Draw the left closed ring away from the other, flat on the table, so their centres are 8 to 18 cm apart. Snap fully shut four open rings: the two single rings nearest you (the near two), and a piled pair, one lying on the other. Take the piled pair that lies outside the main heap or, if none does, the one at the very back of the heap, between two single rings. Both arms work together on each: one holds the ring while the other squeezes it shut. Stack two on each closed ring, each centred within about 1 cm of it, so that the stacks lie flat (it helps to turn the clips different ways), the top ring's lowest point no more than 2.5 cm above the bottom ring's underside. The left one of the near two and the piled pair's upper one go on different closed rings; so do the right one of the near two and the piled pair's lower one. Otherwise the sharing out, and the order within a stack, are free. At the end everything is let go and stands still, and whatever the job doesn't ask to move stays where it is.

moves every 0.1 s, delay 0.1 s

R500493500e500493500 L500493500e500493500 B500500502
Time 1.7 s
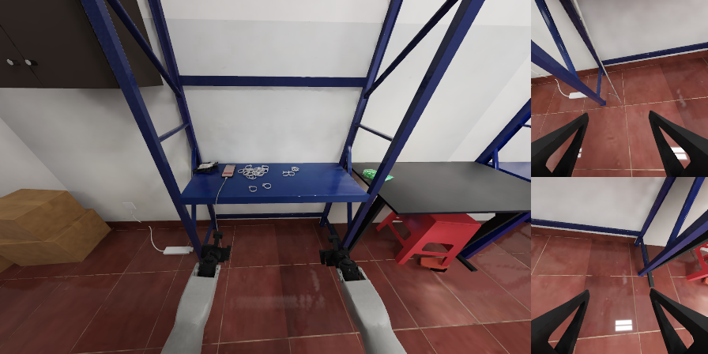C533 R584691361510563577599485500090e573656211 L437688367491561579598518497089e442656216 E500533

R497487500e499486500 L499489499e499486500
R497481500e499480500 L499483499e499480500
R497478500e499478500 L499480500e499478501
R497478500e499478500 L500479500e499477501
R497478500e499478500 L500478500e500477500
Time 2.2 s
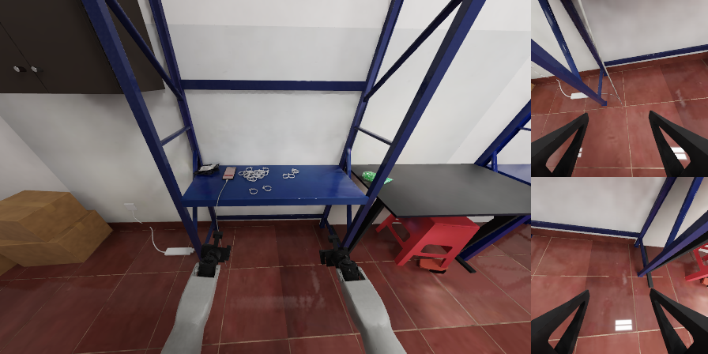C534 R586690361508563577599485502090e578656211 L438686363489561579598518500089e447656212 E500533

R497478500e500477500 L501478500e500477500
R497478500e499477500 L501478500e500477500
R498478500e500478500 L500479500e500477500
R498478500e499478500 L500479500e500478500
R498478500e500478500 L500478500e499478500
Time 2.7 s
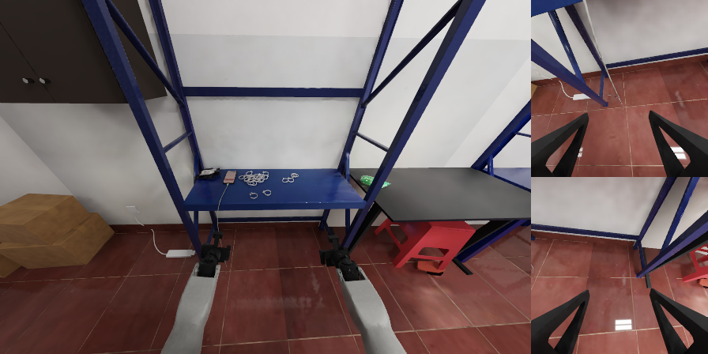C533 R587690361508563577599485502090e579655211 L439686364489561579598518500089e448655213 E500533

R498477500e499478500 L500478500e499477500
R498478499e500477500 L500478500e500477500
R498478500e500477500 L501479499e500477500
R498477500e500477500 L501479499e500477500
R498477500e499478500 L500478500e500477500
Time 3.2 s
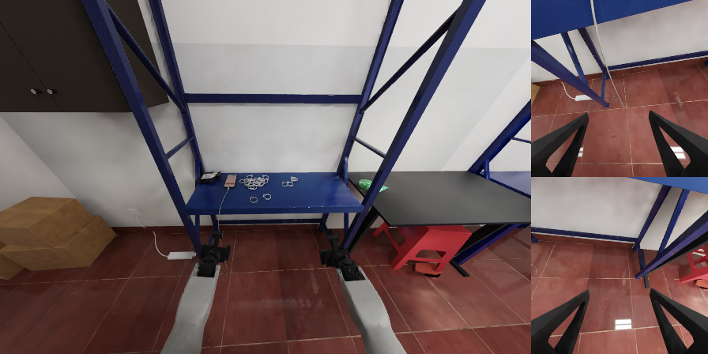C534 R588689359508563577599485502090e581654208 L441685361489561579598518500089e450654210 E500533

R498478500e499478500 L501478500e500478500
R498478500e500478500 L500478500e499478500
R498478500e500477500 L500479500e499477500
R498477500e500477500 L500479500e500477500
R498477500e499477500 L501478500e500477500
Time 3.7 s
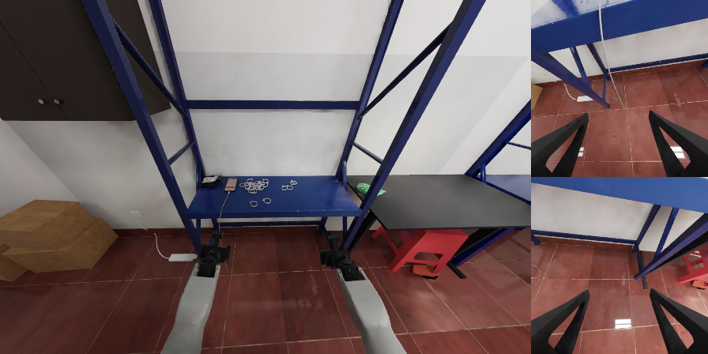C533 R585689362508563577599485502090e578655212 L438685365489561579598518500089e447654214 E500533

R498478500e499478500 L501478500e500478500
R498478500e500478500 L501478500e500478500
R498478500e500477500 L501479500e500477500
R498478500e500477500 L500479500e499477500
R498478500e500477500 L500478500e499477500
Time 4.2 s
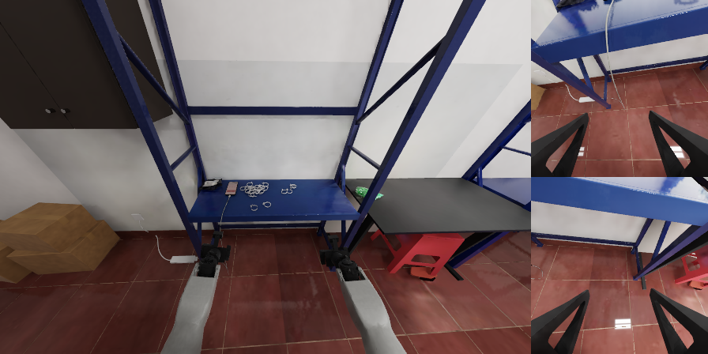C534 R587687360507563577599485503090e580653209 L440683362489561579598518500089e450653211 E500533

R498477500e499478500 L500478499e500478500
R499477499e500478500 L501478499e500478500
R498478499e499477500 L501478500e500477500
R498478500e499477500 L500478500e500477500
R498477500e500477500 L500478500e500477500
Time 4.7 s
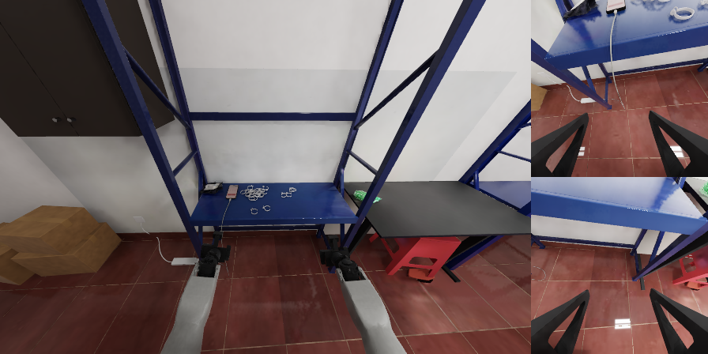C533 R588688363507563577599485503090e582654212 L441684364488561579598518501089e451653213 E500533

R498478500e500478500 L501479500e500478500
R498478500e500478500 L500478500e500478500
R498478500e499478500 L500478500e500477500
R498478500e499477500 L501478500e499477500
R499478500e499477500 L500478500e499477500
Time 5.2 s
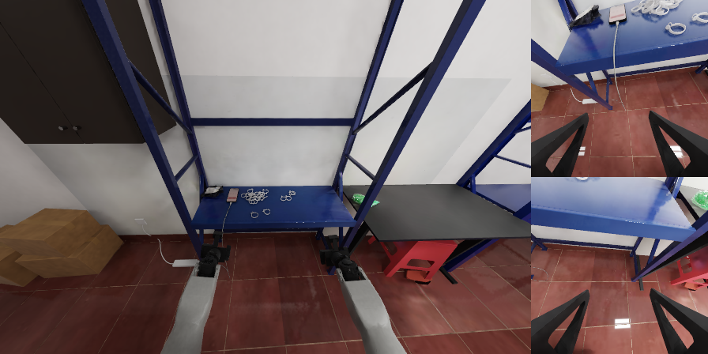C533 R586689363508563577599485502090e578655212 L438685365489561579598518500089e447654214 E500533

R499477500e500477500 L500478500e500477500
R498477500e500477500 L501478500e500478500
R498478500e500478500 L501478500e500478500
R499478500e500478500 L500478500e500478500
R499478500e499477500 L501478500e500477500
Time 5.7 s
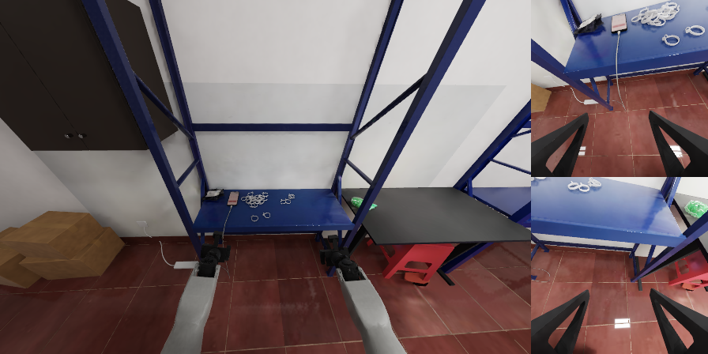C533 R584691359508563577599485502090e576657209 L437687362489561579598518500089e446656211 E500533

R499478500e499477500 L500478500e500477500
R499478500e500477500 L500478500e500477500
R499477500e500478500 L500478500e500478500
R499478500e500478500 L501478500e500478500
R499480500e500479500 L500480500e499479500
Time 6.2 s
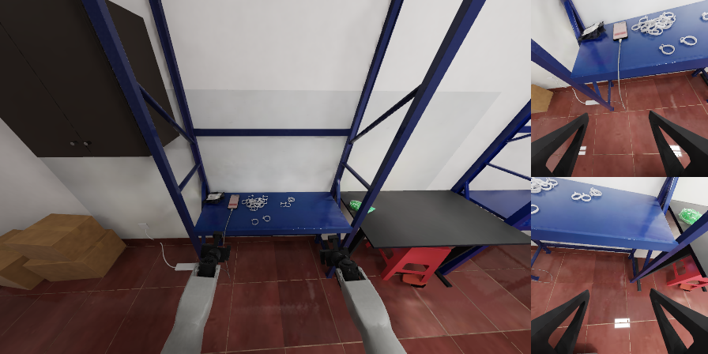C534 R589691360508563577599485502090e581657210 L441687363489561579598518500089e450657212 E500533

R498487500e500486500 L500487499e499486500
R498493500e499493500 L500494499e500493500
R499497500e500497500 L501498500e500497500
Re500499500 Le500499500
Re500499500 Le500499500
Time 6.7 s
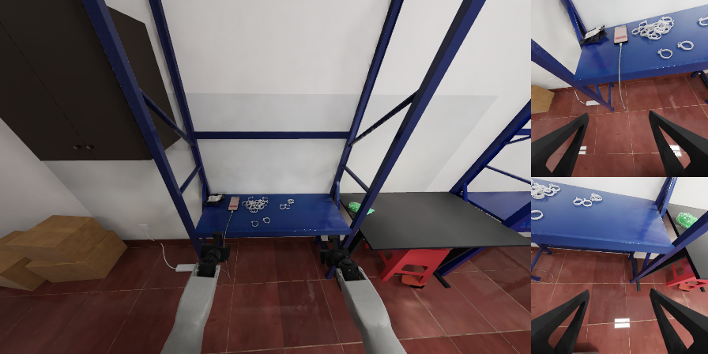C534 R583694360509563577599485501090e574660210 L436690364490561579598518499089e443660213 E500533

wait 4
B505501500
B510501500
B515502500
B518503500
B519503500
B520504500
B520503500
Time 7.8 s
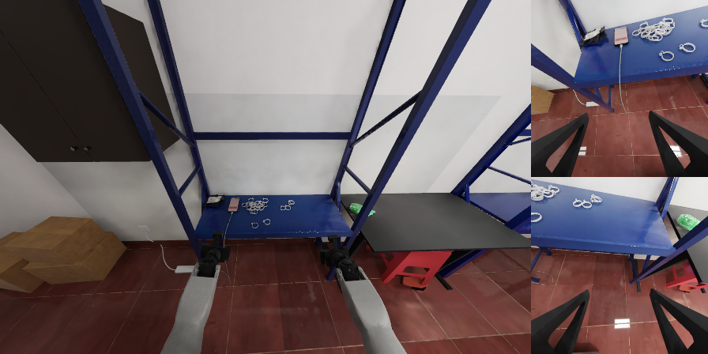C534 R587692362508563577599485502090e579658212 L440689365489561579598518500089e449658214 E500533

B520504500
B520503500
B519504500
B519503500
B519503500
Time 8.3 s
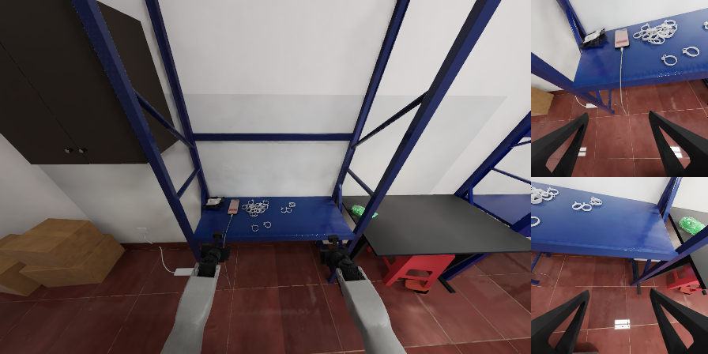C534 R583693363507563577599485502090e576659213 L435690365489561579598518500089e445659214 E500533

B520503500
B520504500
B520504500
B520504500
B519503500
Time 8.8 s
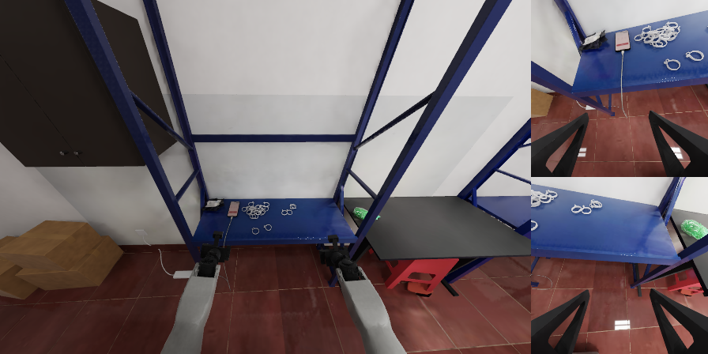C533 R588690364507563577599485503090e582656214 L441686365488561579598518501089e451656214 E500533

B519503500
B519503500
B519504500
B520504500
B520504500
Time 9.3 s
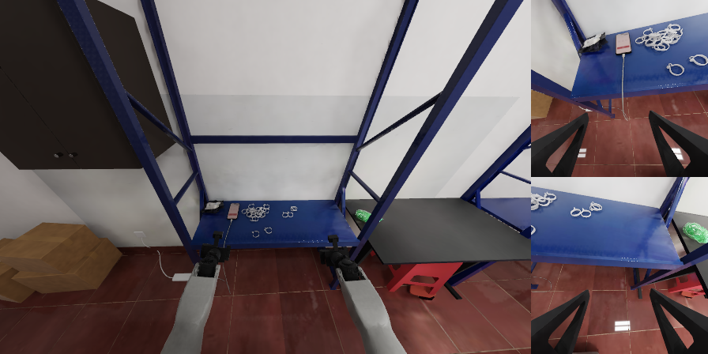C534 R588691360508563577599485502090e580657210 L440687363489561579598518500089e450657212 E500533

B520503500
B520503500
B520503500
B519504500
B519504500
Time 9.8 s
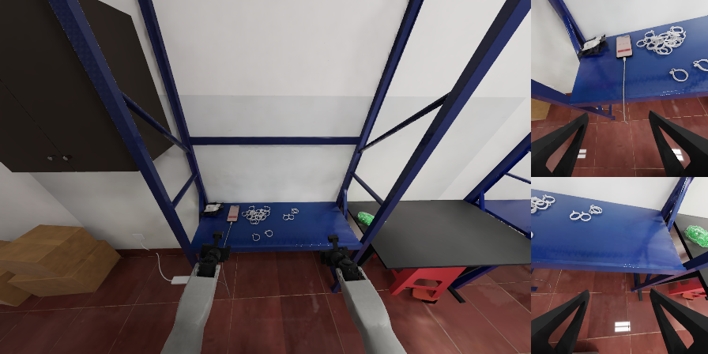C534 R587690363508563577599485502090e579656212 L439687365489561579598518500089e449656214 E500533

B519504500
B520503500
B520503500
B520503500
B520503500
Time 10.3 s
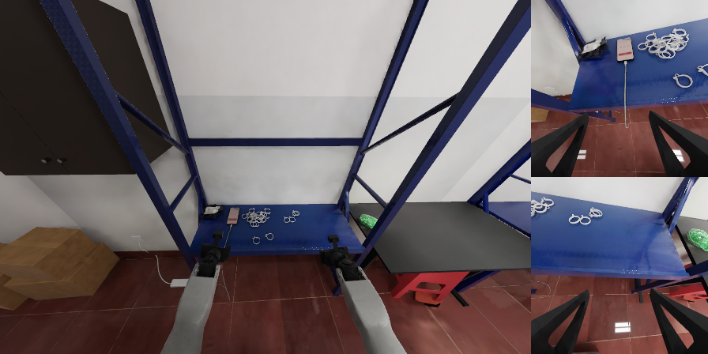C534 R586691360507563577599485503090e579657210 L438687362489561579598518501089e449656211 E500533

B519504500
B519504500
B519504500
B520503500
B520503500
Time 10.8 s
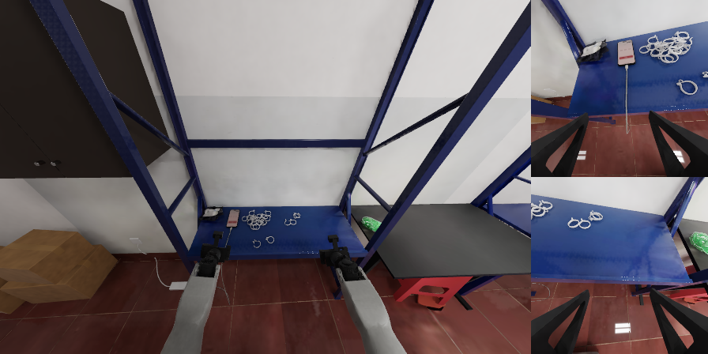C533 R587691364508563577599485502090e579657214 L439687366489561579598518500089e449657215 E500533

B520503500
B520503500
B519504500
B519504500
B519504500
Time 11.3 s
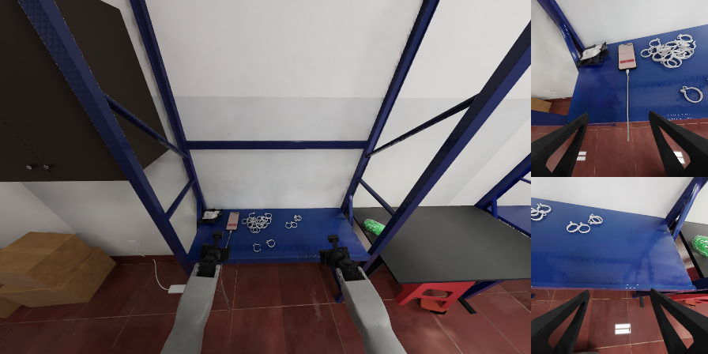C534 R588693362508563577599485502090e580659212 L440689365490561579598518499089e449658214 E500533

B520503500
B520503500
B520503500
B520504500
B519504500
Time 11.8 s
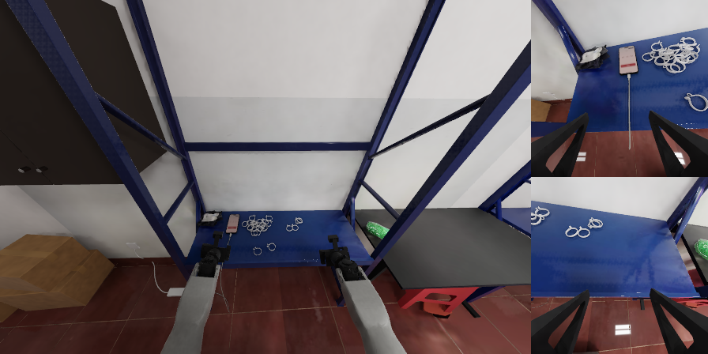C534 R587692361508563577599485502090e580658210 L440689363489561579598518500089e449658212 E500533

B519504500
B519503500
B520503500
B520503500
B520503500
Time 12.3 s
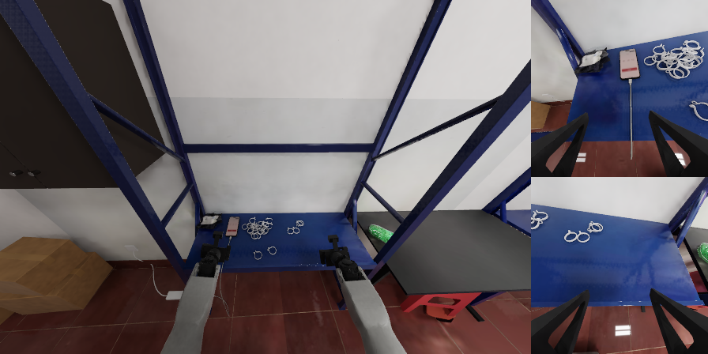C534 R587695366508563577599485502090e579661216 L439692369489561579598518500089e448661218 E500533

B520504500
B519504500
B519504500
B519504500
B520503500
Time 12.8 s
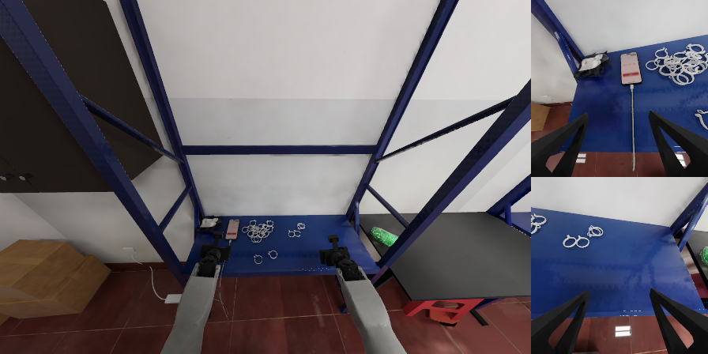C534 R591691363507563577599485503090e584657212 L443688364489561579598518501089e454657213 E500533

B520503500
B520503500
B520503500
B519504500
B519504500
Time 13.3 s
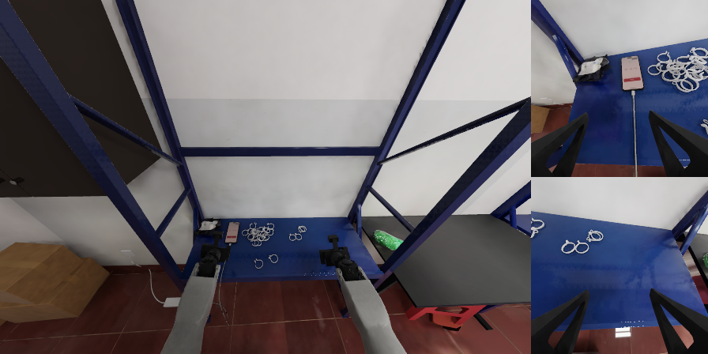C535 R587693357509563577599485500090e577659206 L440690362491561579598518498089e446659211 E500533

B519504500
B520503500
B520503500
B520503500
B520503500
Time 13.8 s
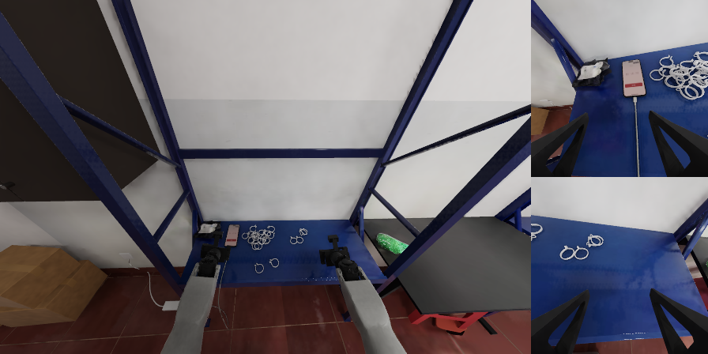C534 R583690363507563577599485503090e577656212 L436686365489561579598518500089e446655214 E500533

B519504500
B519504500
B519504500
B519503500
B520503500
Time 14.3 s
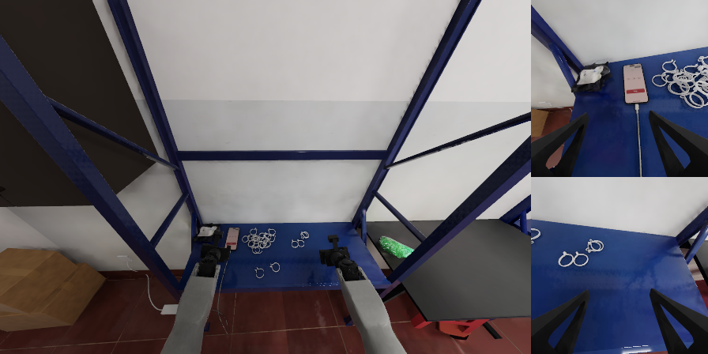C533 R584688359508563577599485501090e575654209 L436685362490561579598518499089e445654211 E500533

B520503500
B520504500
B520504500
B520504500
B519503500
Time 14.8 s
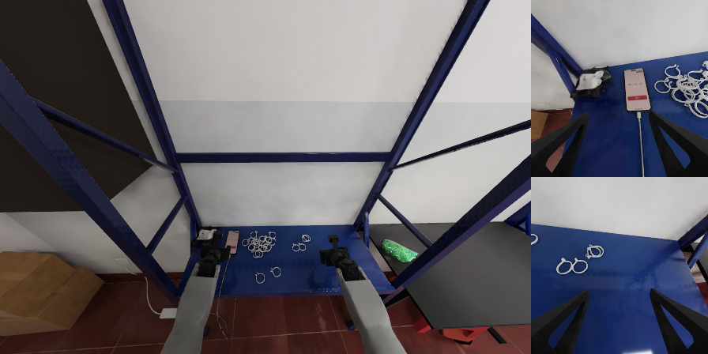C534 R589692363508563577599485502090e581658213 L441688366489561579598518500089e450658215 E500533

B519503501
B519503500
B519504500
B520504500
B520504500
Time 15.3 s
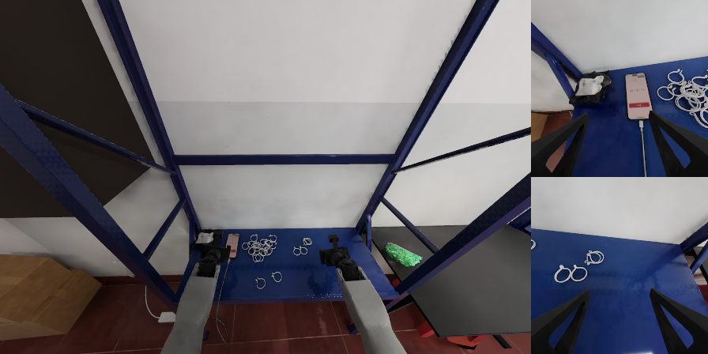C534 R589693363508563577599485502090e581659212 L442690366490561579598518499089e451659215 E500533

B520503500
B520503500
B520503500
B519503500
B519504500
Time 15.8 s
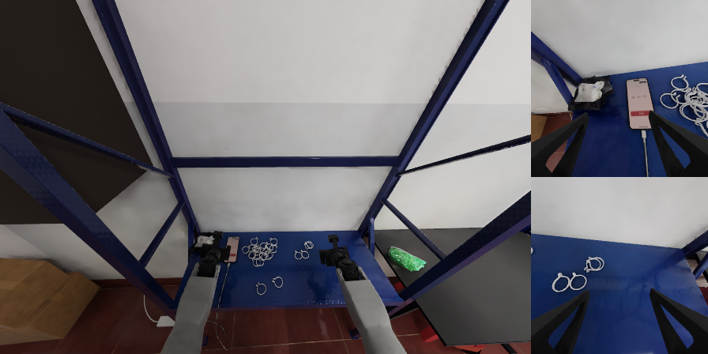C534 R586688363507563577599485502090e579654213 L439685365489561579598518500089e449654214 E500533

B519504500
B520504500
B520504500
B520503500
B520503500
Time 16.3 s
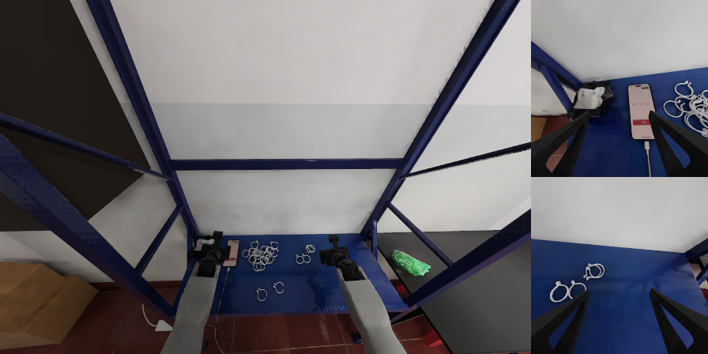C534 R587690361508563577599485502090e579656211 L439687365490561579598518499089e448656213 E500533

B519503500
B519503500
B519504500
B520504500
B520504500
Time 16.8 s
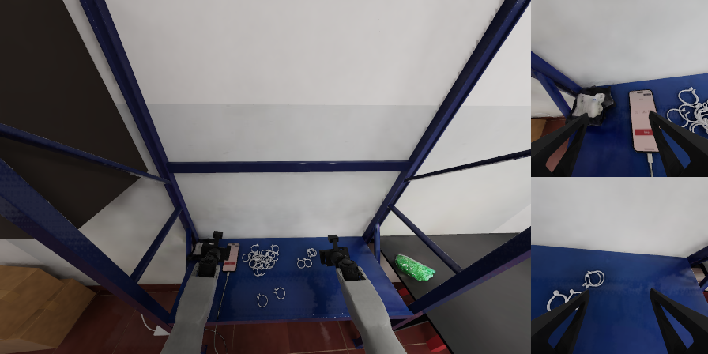C533 R586688365507563577599485503090e579654214 L438684366489561579598518500089e448653215 E500533

B520503500
B515503500
B510502500
B505501500
hold
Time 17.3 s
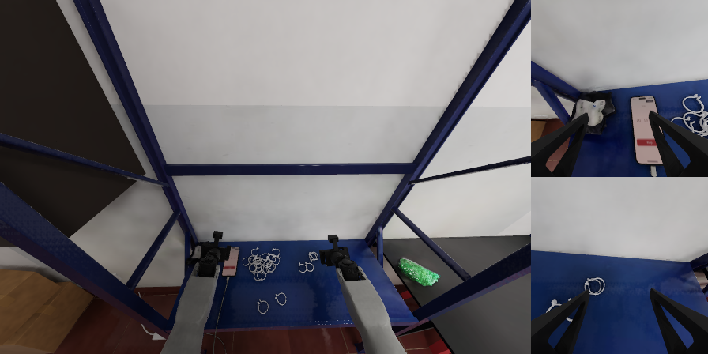C534 R588691362507563577599485503090e583657211 L441687363489561579598518501089e451657212 E500533

hold
hold
R481508495495487500495
R461518490489474501495
R456523486486467500492
R463522487487467499492e561484524
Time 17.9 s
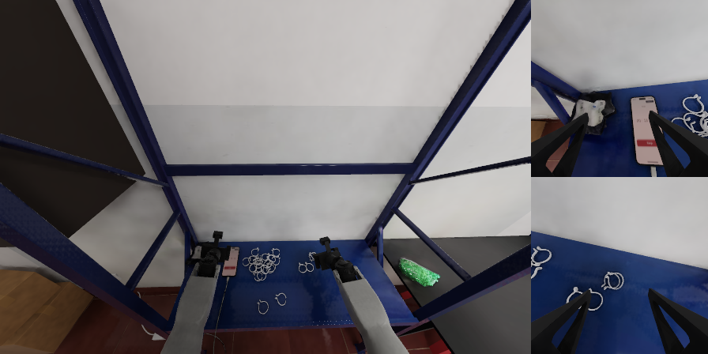C534 R573697358485571569594490531083e592655214 L441687363489561579598518501089e451657212 E500533

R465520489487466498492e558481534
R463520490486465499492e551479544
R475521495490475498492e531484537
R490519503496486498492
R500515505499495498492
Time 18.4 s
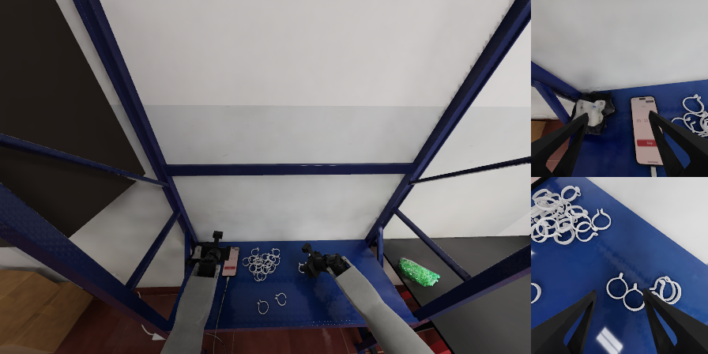C534 R557708353459581542571499570067e610649226 L441687363489561579598518501089e451657212 E500533

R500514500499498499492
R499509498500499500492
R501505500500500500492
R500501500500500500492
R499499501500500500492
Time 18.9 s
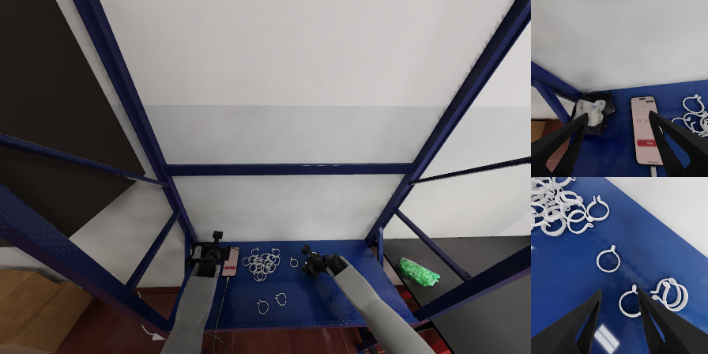C534 R557713353459582540570500572051e610649229 L441687363489561579598518501089e451657212 E500533

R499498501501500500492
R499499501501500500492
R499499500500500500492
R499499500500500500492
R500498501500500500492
